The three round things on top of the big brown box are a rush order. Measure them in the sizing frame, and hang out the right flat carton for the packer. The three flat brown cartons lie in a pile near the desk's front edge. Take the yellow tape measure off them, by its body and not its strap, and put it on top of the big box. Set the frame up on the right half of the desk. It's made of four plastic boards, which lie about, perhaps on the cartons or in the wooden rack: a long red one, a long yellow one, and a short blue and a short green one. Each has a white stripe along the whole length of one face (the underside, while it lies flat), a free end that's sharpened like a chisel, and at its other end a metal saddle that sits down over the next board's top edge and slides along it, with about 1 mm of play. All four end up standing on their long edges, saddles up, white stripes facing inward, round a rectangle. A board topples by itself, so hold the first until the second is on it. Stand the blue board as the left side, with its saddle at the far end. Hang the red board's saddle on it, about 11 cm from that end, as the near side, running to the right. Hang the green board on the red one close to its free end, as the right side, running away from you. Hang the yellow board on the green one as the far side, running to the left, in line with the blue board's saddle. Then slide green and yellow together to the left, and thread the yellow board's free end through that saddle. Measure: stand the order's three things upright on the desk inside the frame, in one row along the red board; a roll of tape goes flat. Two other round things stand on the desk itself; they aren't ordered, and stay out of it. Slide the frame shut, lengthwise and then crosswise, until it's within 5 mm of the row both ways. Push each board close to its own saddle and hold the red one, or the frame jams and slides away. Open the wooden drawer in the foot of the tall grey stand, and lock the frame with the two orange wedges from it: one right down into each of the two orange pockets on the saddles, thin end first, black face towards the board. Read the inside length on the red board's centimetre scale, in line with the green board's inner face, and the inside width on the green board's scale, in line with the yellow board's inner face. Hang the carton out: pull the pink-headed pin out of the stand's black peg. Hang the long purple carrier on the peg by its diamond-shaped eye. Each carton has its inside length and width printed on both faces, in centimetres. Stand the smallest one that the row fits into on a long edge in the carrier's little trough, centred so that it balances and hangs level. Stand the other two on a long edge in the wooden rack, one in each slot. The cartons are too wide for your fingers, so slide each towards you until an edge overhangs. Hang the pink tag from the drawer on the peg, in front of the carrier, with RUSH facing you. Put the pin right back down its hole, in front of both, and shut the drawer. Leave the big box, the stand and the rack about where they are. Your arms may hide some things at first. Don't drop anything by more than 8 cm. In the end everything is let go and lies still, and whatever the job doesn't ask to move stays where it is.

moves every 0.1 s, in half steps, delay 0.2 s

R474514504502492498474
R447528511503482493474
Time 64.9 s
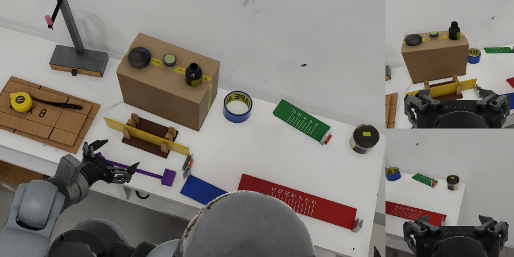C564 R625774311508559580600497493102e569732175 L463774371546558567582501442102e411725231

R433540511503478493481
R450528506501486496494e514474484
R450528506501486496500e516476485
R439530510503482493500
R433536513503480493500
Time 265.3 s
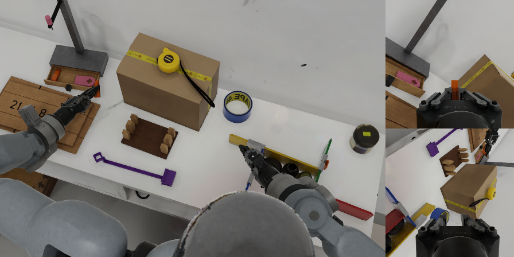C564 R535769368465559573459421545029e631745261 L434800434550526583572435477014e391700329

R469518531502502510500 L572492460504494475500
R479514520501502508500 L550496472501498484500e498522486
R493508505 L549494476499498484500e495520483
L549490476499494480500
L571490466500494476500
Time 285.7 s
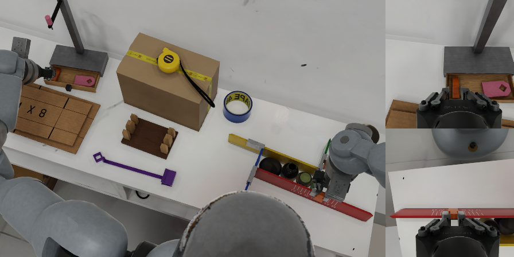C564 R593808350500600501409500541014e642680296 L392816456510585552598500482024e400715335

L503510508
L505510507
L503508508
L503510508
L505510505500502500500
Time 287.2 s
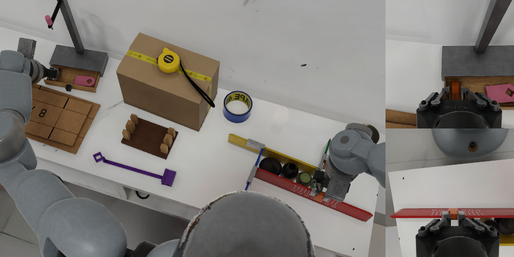C564 R593808350500600501409500541014e642680296 L393823461510585552598500481024e410719344

L500500500
L500500500
hold
hold
hold
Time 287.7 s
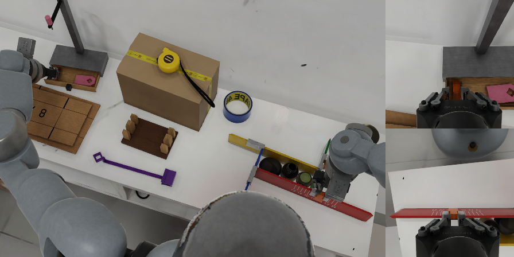C564 R593808350500600501409500541014e642680296 L392823461510585552598500481024e411719344

hold
L504500499502500500494
L502500500502500500494
L502500500500500500488
L500500500500500500489
L500500500500500500491
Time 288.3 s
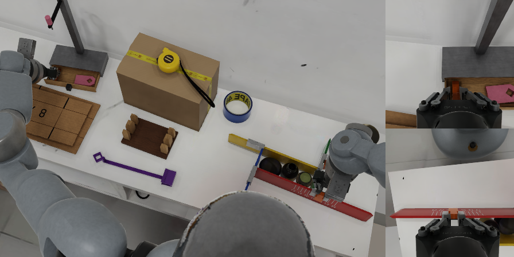C564 R593808350500600501409500541014e642680296 L393823461510584552598500481018e410719344

L500500500500500500492
L500500500500500500495
L500500500500500500495
L500500500500500500504
hold
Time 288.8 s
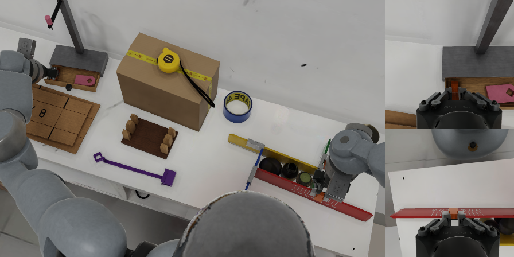C564 R593808350500600501409500541014e642680296 L393823461510585552598500481014e410719344

hold
hold
L500490498
L499482496
L499460496
L504444497500504500500
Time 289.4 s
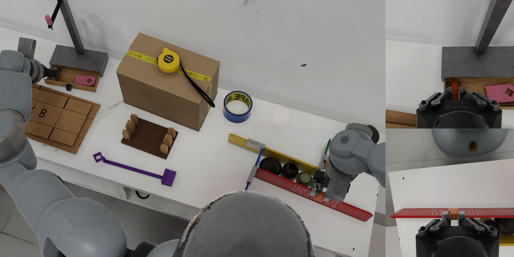C564 R593808350500600501409500541014e642680296 L393822461510585552598500481014e409718343

L521446492499518508500
L534460484496532515500
L545472478495538517500
L541472481495536517500
L538470482497536517500
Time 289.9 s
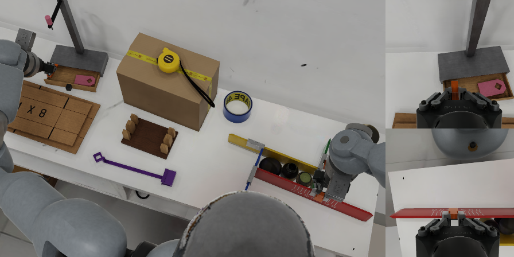C564 R593808350500600501409500541014e642680296 L395811458511587549594507467014e401711338

L541470481496536515500
L541474477496536515500
L543474479496536515500
L543476477496536515500
L547474478498536512500
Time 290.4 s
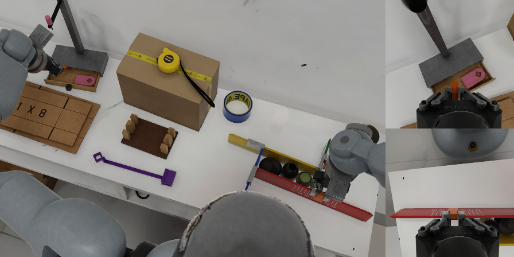C564 R593808350500600501409500541014e642680296 L403805452511590541577518439014e397704336

L546478474498538512500
L548478474498538512500
L552480473498536512500
L554482473498538512500
L556484471498538512500
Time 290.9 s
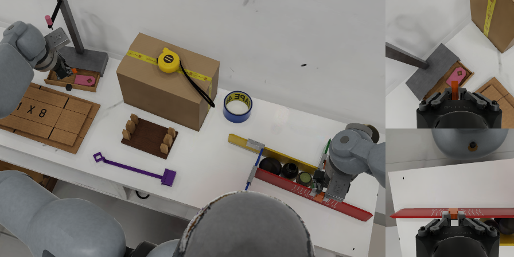C564 R593808350500600501409500541014e642680296 L414800446512593535551525418014e394699334

L556484469500538512500
L558486468500538510500
L559488466500538510500
L561488466500538512500
L563490463500538512500
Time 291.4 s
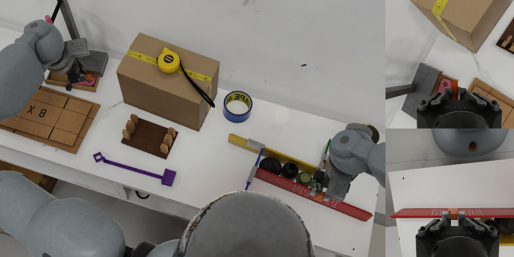C564 R593808350500600501409500541014e642680296 L426796438511595530518528406014e393696333

L569492462502538510500
L567494461502538510500
L566494459502538512500
L566494459502540512500
L570494456502540510500
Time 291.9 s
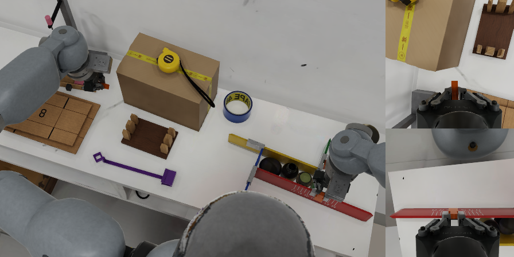C564 R593808350500600501409500541014e642680296 L441795429510596528483529406014e393695333

L570496458502538510500
L546498474501524506500
L546498472501524506500e502514502
L549496466504530510500e502514502
L550500470503522504500
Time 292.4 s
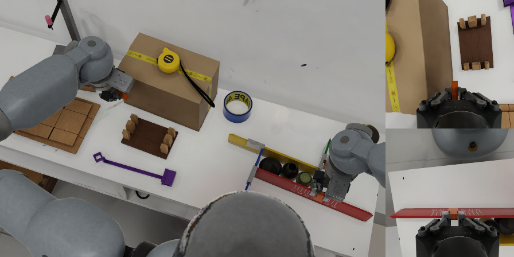C564 R593808350500600501409500541014e642680296 L454794421509596527454528416014e393695334

L548500470503524504500
L551498467504532510500
L545500468501524506500
L548498470501524506500
L549496468504530510500
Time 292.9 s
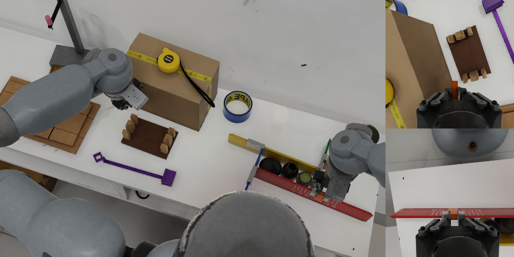C564 R593808350500600501409500541014e642680296 L466793413509596527434526429014e394697335

L546498472503524504500
L546498470503524506500
L549496466506532509500
L571496454504540510500
L566496455504538512500e521526517
